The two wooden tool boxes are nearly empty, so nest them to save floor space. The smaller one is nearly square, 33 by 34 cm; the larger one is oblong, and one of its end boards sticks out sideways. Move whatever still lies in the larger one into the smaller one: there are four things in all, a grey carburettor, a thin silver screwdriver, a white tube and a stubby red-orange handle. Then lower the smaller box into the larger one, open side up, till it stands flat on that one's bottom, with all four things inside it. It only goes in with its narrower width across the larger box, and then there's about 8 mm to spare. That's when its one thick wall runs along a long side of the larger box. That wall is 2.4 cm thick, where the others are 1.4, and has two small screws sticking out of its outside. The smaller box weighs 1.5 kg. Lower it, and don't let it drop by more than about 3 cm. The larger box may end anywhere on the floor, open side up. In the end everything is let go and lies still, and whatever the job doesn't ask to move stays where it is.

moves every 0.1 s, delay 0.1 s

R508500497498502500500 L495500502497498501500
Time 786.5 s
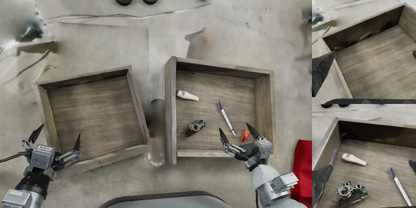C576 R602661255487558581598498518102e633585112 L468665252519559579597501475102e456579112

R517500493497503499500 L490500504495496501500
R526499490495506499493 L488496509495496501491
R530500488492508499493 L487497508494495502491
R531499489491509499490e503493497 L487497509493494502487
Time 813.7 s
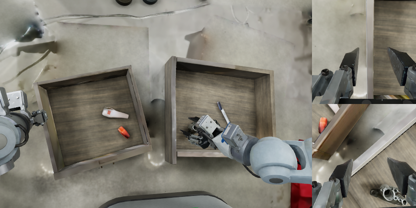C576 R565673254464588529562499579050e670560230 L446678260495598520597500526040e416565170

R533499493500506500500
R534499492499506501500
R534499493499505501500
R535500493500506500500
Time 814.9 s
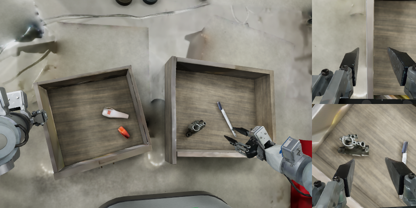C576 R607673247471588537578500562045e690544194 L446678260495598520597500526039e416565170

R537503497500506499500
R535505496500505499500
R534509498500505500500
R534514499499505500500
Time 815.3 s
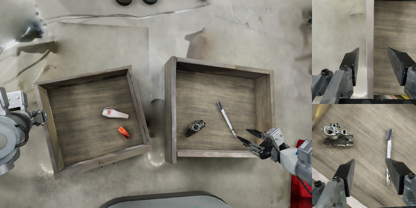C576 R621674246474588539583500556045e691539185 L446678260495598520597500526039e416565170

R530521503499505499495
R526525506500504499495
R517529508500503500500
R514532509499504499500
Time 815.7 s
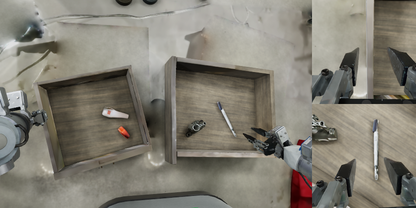C576 R631682249476588541586500551041e691541188 L446678260495598520597500526039e416565170

R507531509500503499500e495522520
R503526508500502500500e495521514
R502521507
R502511505
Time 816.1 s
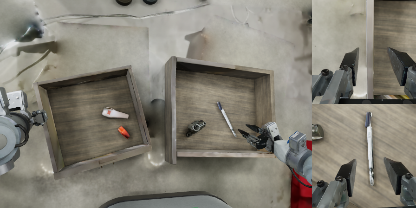C576 R633694253478588541588500548040e689549196 L446678260495598520597500526039e416565170

R501508504500501499500
R500509504
R497509505
R500508504
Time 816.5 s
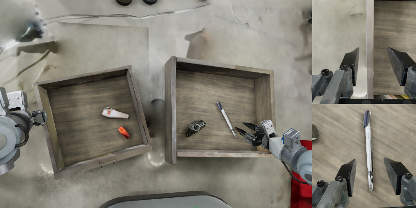C576 R633698254478589541588499547040e688552199 L446678260495598520597500526039e416565170

R500507504500501500500
R500507504
R499506504
R500506503
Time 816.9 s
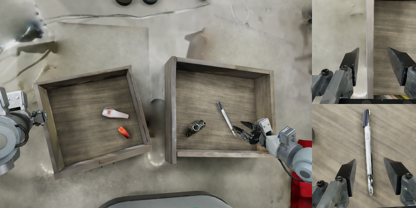C576 R632701256479589541588500547040e686554201 L446678260495598520597500526039e416565170

R500503502
hold
hold
hold
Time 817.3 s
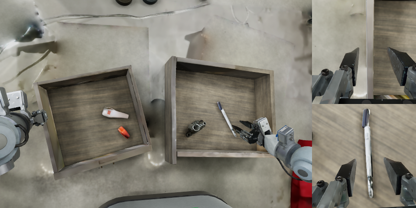C576 R632702256479589541588499547040e686556203 L446678260495598520597500526039e416565170

R498507505
R496515509
R494521512
R494524513
R495521512
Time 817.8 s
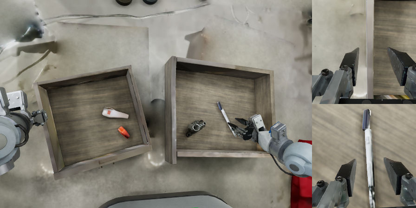C576 R630708260479589541589500546040e683561207 L446678260495598520597500526039e416565170

R498517509
R500513506
R499510504
R500505502500501500460
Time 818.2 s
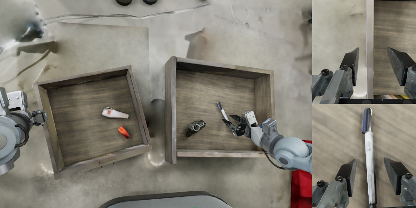C576 R628715263479589541589499547040e679566211 L446678260495598520597500526039e416565170

R500501501500501500460
R501500500500500500472
R500500500500500500489
R500500500500500500489
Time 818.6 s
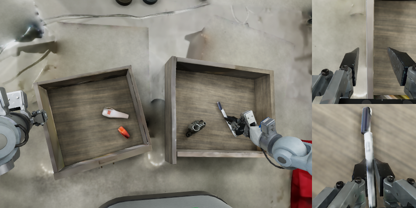C576 R628715264479589541589499546012e679566211 L446678260495598520597500526039e416565170

R500500500500500500489
R500485500
R500471500
R499457501e518474476
R496451501e518471471
R495468503
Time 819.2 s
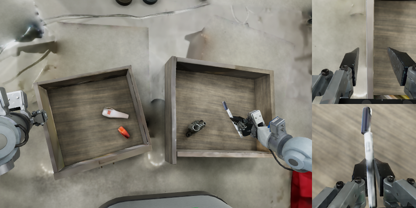C576 R630703263480589541589499546012e683560206 L446678260495598520597500526039e416565170

R494488503
R498498500
hold
hold
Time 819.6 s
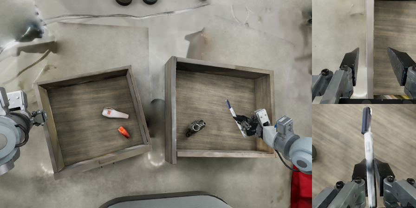C576 R628698264479589541589500546012e686555202 L446678260495598520597500526039e416565170

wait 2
R500485499
R500469499
R490468500501499501490
R478473500
R469485498500498501490
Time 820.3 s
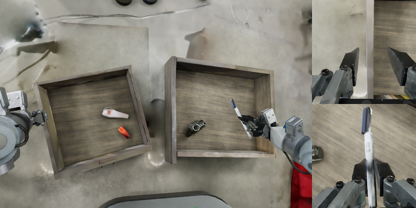C576 R627688263479589541589499546012e688551198 L446678260495598520597500526039e416565170

R464492498
R461497498500498501490
R461499496
R463500496500498501490e493519510
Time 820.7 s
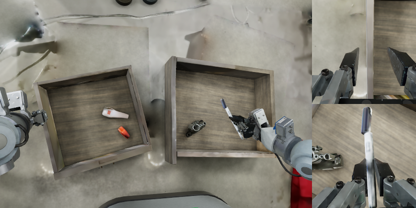C576 R614685262478588541588499548012e687553202 L446678260495598520597500526039e416565170

R462500495e492521509
R462500496500498501490
R461501495
R463501496500498500490
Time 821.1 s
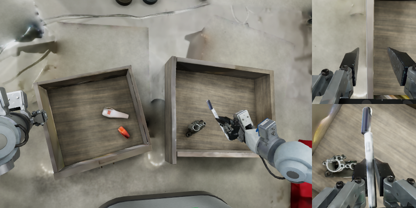C576 R599685261477588541586499550012e683561207 L446678260495598520597500526039e416565170

R463500496
R463500496499498501490
R463500496499497501490e486523510
R464500496e485524508
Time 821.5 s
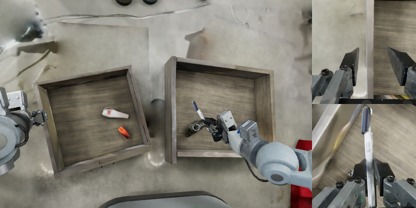C576 R585685260476588540585499553012e677569213 L446678260495598520597500526039e416565170

R463500496500498501490
R462501495
R464501496500498500490
R464501497
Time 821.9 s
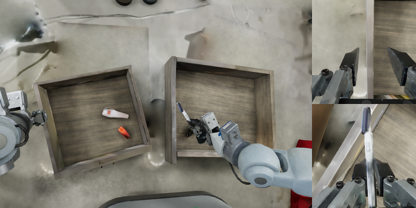C576 R570685258475588540583499555012e670578218 L446678260495598520597500526039e416565170

R465501497500498500490
R465501497500497501490e478522506
R465501497e478522505
R465501497499499500490
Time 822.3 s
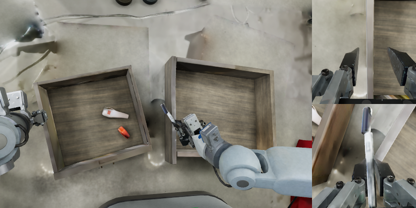C576 R556685257473588539582499558012e661586223 L446678260495598520597500526039e416565170

R464501496499498500490
R465501498500498500490
R466502497500498500490
R465502497
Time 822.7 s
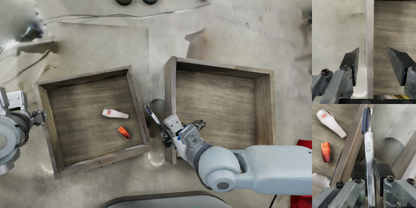C576 R541685256472588538580499560012e649593226 L446678260495598520597500526039e416565170

R466502497500498500490
R465501497
R466501498500498500490
R465501497
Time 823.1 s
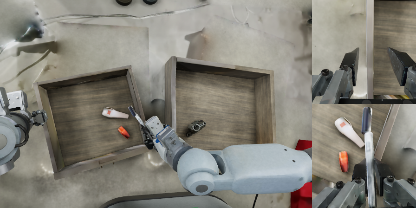C576 R527685254471588537578499562012e637599230 L446678260495598520597500526039e416565170

R466502498500499500490
R465502497e467505509
R466502497499499500490e467503509
R468505499500498500490
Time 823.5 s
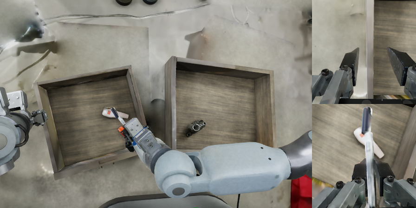C576 R512685253470588536577500564012e624602232 L446678260495598520597500526039e416565170

R470510499
R480522499500498499490
R488532498
R498538501
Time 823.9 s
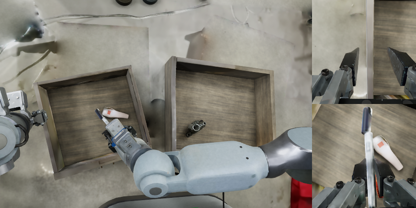C576 R501690252468588536575500566012e613604233 L446678260495598520597500526039e416565170

R499537500500499499490
R501523499
R502520500
R498521500
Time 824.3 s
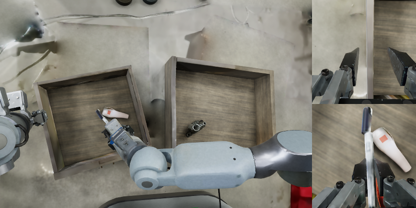C576 R500702253469588535574499567012e610606231 L446678260495598520597500526039e416565170

R501523499e495508489
R502515499e498508489
R500512498
R498511499
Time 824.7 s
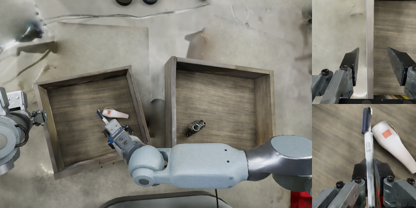C576 R500709253469588535574499567012e608608228 L446678260495598520597500526039e416565170

R499510500
R500509499
R499509499
R499509498
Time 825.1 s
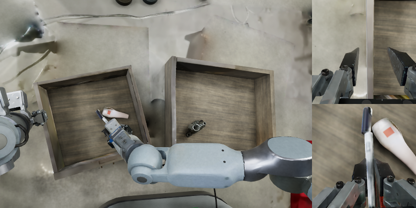C576 R500712254469588535574499567012e607609227 L446678260495598520597500526039e416565170

R500508498e499506491
R500506498e500506491
R500504498499500500524
R500502500499500500524
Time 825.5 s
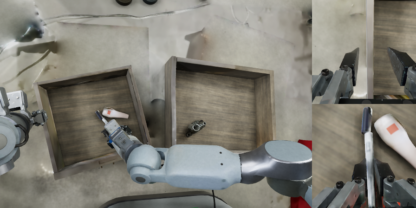C576 R500715253469588535574499567013e606610225 L446678260495598520597500526039e416565170

R500501500500500500520
R500501500500500500506
hold
hold
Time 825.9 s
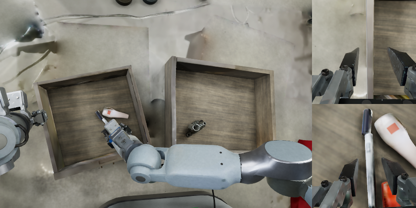C576 R500715253469588535574499567034e607610225 L446678260495598520597500526039e416565170

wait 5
R501484499
R503468499500499500500
R506457501501494501500
R510455501501491502500
R519461502501490502506
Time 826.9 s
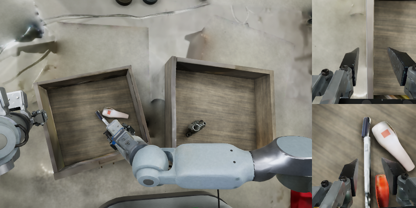C576 R503703252467588533570499571034e614607228 L446678260495598520597500526039e416565170

R522467501501489502506
R526474501501488501507
R528478501501488501500e533466522
R531483502501488501505e532462523
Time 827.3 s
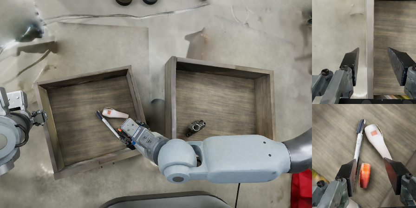C576 R512692252460587528558500581041e629598235 L446678260495598520597500526039e416565170

R533487503502487501500
R534490503502487501506
R535492502501487500500
R535494502501487500506e525461511
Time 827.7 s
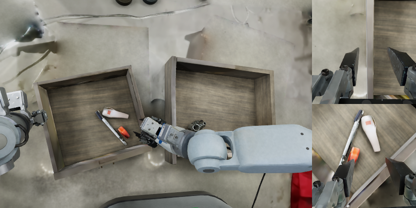C576 R525687253454586521541500591047e642583241 L446678260495598520597500526039e416565170

R535495503501487501500e523461509
R537498503501486501506
R538499504501486501505
R538500504501486500507
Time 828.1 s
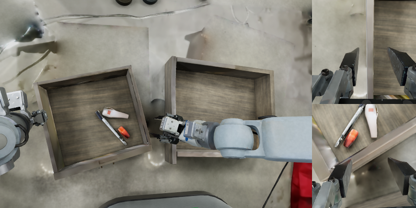C576 R538685252448585511521501598053e652569243 L446678260495598520597500526039e416565170

R538501506501486500505
R537501506501486500506
R539501506501487500500e517484492
R538501506501487501506e516487490
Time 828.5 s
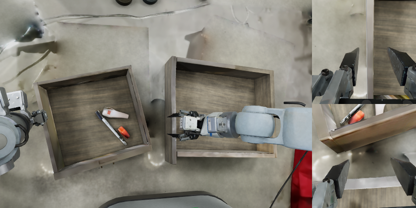C576 R552685253446584499499500600060e659559243 L446678260495598520597500526039e416565170

R538501506500488501505
R537501506500488500506
R538501507501488500500
R537501506501488501506
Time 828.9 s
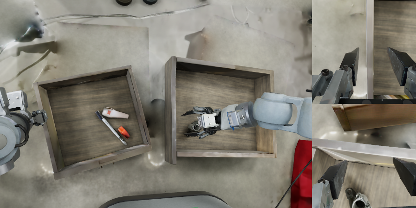C576 R567685253445583488479500598066e663554240 L446678260495598520597500526039e416565170

R538501506500488500500
R538502506500489500506e508498493
R537502507501490500500e508501491
R535507505500491500505
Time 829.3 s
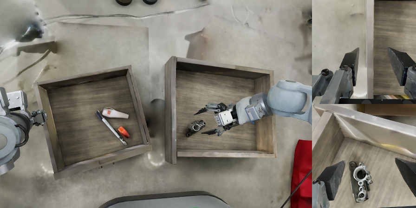C576 R582685254447582478461500592073e665552239 L446678260495598520597500526039e416565170

R532511504500491501500
R527518504500492500500
R520522502500494499500
R512520501500496500500
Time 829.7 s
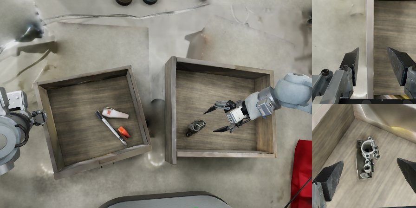C576 R593690255449581471449499586076e665554238 L446678260495598520597500526039e416565170

R508512500
R505510500500499499500
R502511500
R501511499500498500500e498513497
